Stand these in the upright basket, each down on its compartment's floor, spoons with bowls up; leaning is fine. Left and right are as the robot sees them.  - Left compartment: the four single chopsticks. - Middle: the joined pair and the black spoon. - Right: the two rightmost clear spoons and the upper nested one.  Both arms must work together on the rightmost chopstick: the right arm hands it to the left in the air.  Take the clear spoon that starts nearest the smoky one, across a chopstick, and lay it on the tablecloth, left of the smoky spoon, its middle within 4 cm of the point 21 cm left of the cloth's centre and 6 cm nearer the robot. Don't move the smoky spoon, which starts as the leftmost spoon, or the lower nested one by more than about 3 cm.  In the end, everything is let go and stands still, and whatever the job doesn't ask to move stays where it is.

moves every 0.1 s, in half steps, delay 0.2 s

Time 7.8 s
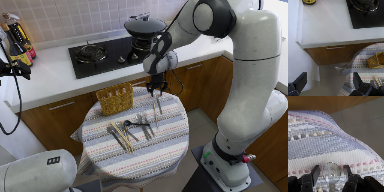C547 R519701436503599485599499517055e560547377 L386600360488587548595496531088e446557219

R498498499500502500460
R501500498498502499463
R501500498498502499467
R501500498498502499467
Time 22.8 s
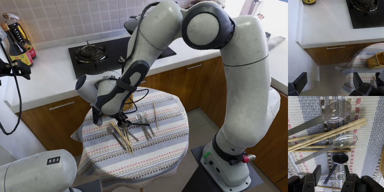C547 R477690377542590511471502596048e540551363 L386600360488587548595496531088e446557219

R495500526506494502500
R495498526506494502500
R493498525506494502500
R493498525506494502500
R493498525506494502500
R495500526506494502500
R495500526506494502500
R495500519504496501500
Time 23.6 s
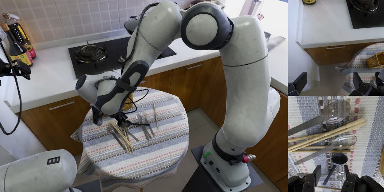C547 R477690377542590511470502595048e539551364 L386600360488587548595496531088e446557219

R496500518
R494500515
R496500516
R496500516
R496500516
R496500516
R496500516
R497500514
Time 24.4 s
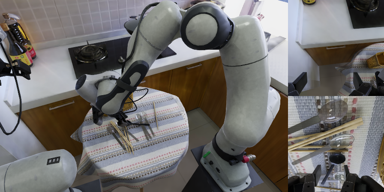C547 R476690378542590512470501595048e539551364 L386600360488587548595496531088e446557219

R497502507
R497502503
hold
hold
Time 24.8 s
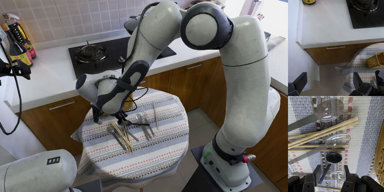C547 R476690380542590514469500595048e539552364 L386600360488587548595496531088e446557219

hold
R497516501
R497526501
R497530501
R497532501
R497528501
R496524499
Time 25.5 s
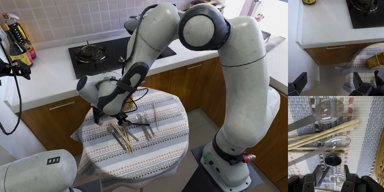C547 R476693380542590514468501595048e538553365 L386600360488587548595496531088e446557219

R496520499
R496518499
R496514499
R498512499
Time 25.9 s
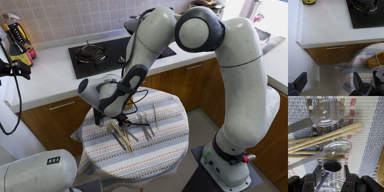C547 R476697381542590513467501594048e537555366 L386600360488587548595496531088e446557219

R498510499
R498510499
R496506499504504501500
R497504497504504501500
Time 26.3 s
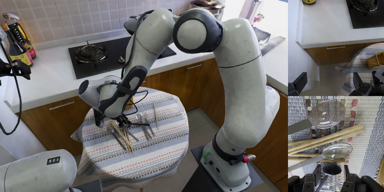C547 R476698381542590513467502594048e536556366 L386600360488587548595496531088e446557219

R497502497504506501500
R499502497504506501500
R498502499504506501500
R498502499504506501500
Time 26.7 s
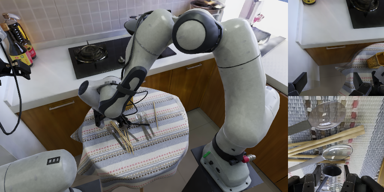C547 R476699381542590513466502594048e536556366 L386600360488587548595496531088e446557219

R499502497504506501460
R499502497504506501460
R499500497504506501460
R499500497504506501464
R499500497504506501464
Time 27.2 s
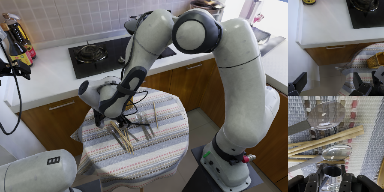C547 R476699381542590513466502594037e536557366 L386600360488587548595496531088e446557219

R499500497504506501464
R499502497504506501490
hold
hold
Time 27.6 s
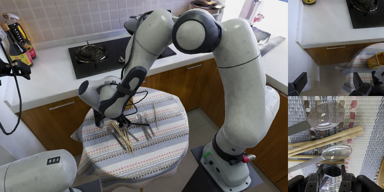C547 R476699381542590514467501594037e536557366 L386600360488587548595496531088e446557219

hold
R501486498
R501472498
R503448493
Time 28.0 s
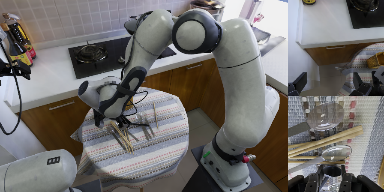C547 R476699381542590514468500595037e536556366 L386600360488587548595496531088e446557219

R508426486
R512406479
R519394473
R522390481503510510490
